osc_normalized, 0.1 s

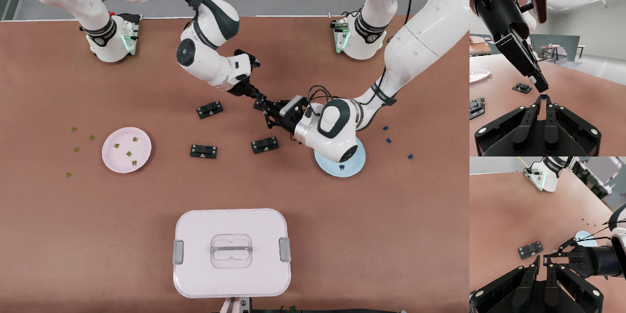R 319 93 143, -12 60 -79, 68 63 37, 18. L 333 114 110, -68 -63 -37, -69 73 3, 16. Camera 869 28 1034, -35 -3 -94, -1 100 -2

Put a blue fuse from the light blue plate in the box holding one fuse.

[0.001, 0.001, -0.002, 0.000, 0.000, 0.000, 0.59, 0.000, 0.000, 0.000, 0.000, 0.000, 0.000, 1.00]
